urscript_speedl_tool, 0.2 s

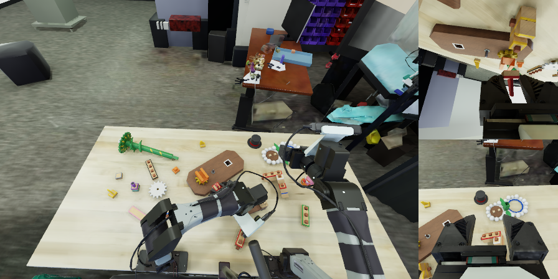R 339 540 406, 5 45 89, 100 0 -5, 57. L 56 727 313, -28 75 60, -82 14 -55, 31. Camera 865, 2 78 63, 100 -2 0

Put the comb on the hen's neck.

speedl(in_tool([0.000, 0.002, 0.001, -0.03, 0.01, -0.01]), a=5) # right
rq_move(97) # right
speedl(in_tool([0.062, 0.014, 0.043, -0.03, 0.00, 0.17]), a=5) # left
rq_move(255) # left
